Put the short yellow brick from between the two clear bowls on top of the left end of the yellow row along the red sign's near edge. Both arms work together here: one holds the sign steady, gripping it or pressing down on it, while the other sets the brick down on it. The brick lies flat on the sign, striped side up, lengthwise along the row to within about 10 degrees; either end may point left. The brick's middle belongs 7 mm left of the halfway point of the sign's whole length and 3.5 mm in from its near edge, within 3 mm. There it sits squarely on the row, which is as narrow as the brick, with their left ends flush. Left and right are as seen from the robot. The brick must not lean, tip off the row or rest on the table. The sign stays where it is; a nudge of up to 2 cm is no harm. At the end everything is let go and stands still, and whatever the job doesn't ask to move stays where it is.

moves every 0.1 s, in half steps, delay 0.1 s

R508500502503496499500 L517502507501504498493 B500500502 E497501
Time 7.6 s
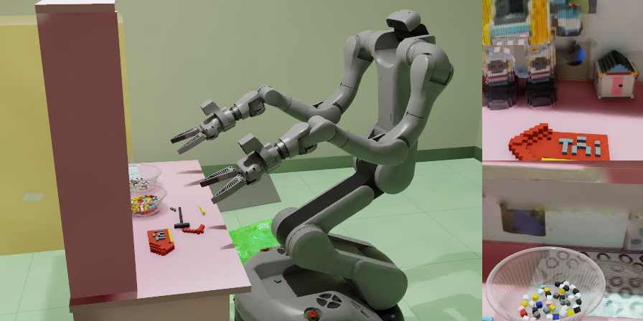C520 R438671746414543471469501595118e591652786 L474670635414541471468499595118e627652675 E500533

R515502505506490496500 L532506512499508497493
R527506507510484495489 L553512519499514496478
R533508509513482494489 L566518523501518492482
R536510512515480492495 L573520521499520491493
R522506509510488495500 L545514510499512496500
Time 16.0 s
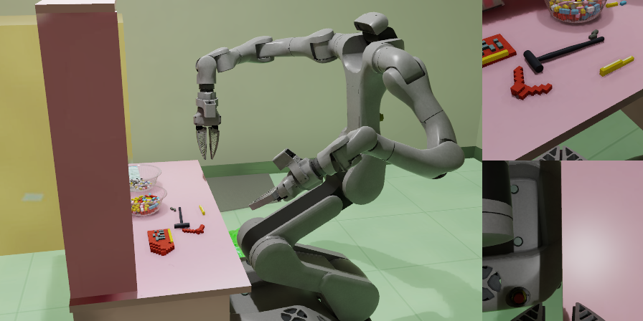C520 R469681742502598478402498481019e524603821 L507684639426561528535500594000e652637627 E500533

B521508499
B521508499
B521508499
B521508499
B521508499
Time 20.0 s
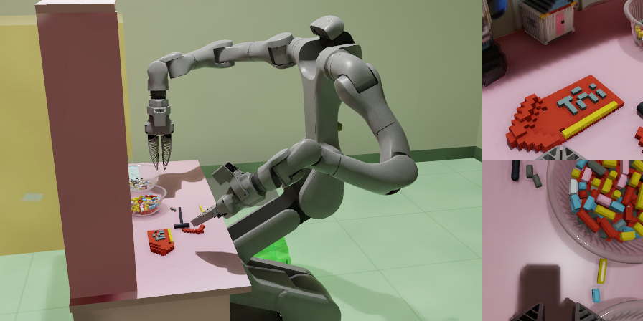C520 R428681715502598478402498482019e484603793 L465684612427561529536500593000e609637597 E500533

B522508499
B521509499
B521509499
B521509499
B516507499
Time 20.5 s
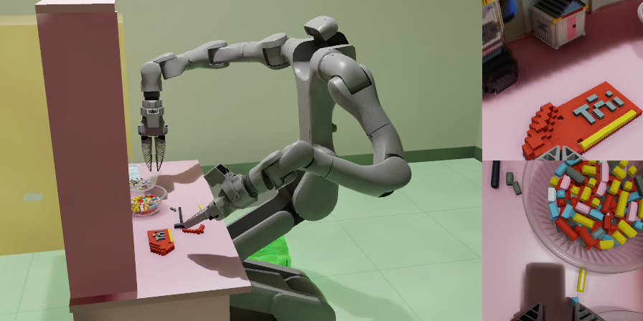C520 R423681712502598478402498483019e479603790 L459684608427561529537500593000e604637594 E500533

B512505499
B507504500
B504503500
hold
hold
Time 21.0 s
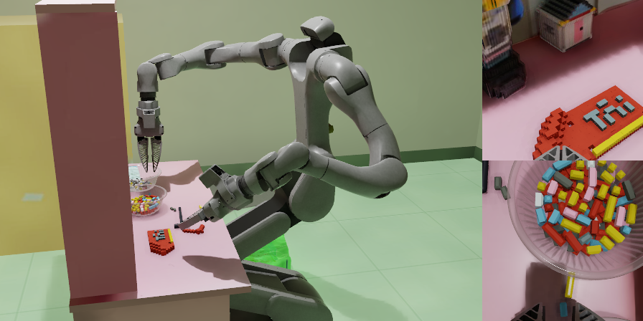C520 R420681710502598478402498483019e476603788 L457684606427561529537500593000e601637592 E500533

hold
R497504497
R493510494
R488526490502502501500
R487540488e488496484
R491548487e489496486
R484528485
R493526488
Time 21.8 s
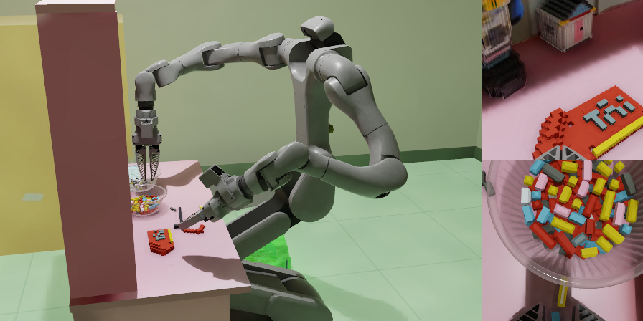C520 R418689708501598479401498484019e474603785 L457684606427561529537500593000e601637592 E500533

R502528492
R506528495
R506524495e497496497
R504520495e495492496
R492506493
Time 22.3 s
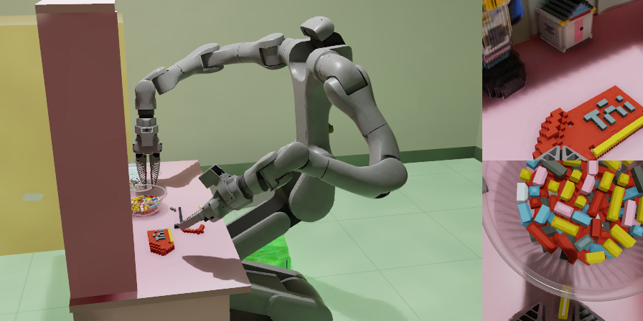C520 R419696706502598480401498484019e474605784 L457684606427561529537500593000e601637592 E500533

R495506494
R501512496
R503516497
R505514497
R504508499
